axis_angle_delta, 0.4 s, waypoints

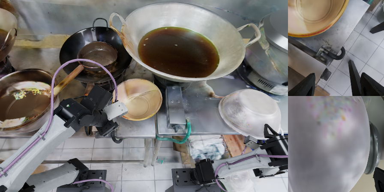R 191 -602 93, 99 -11 -4, 3 -2 100, 90. L 184 116 223, 31 -28 -91, -83 -55 -11, 54. Camera -117 4 856, 56 -3 -83, -2 -100 3

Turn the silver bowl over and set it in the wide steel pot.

right position: 1.1 -0.5 4.9; rotation: -0.20 -0.91 -0.35 2.0
left position: 0.0 0.0 0.0; gripper: 5.4
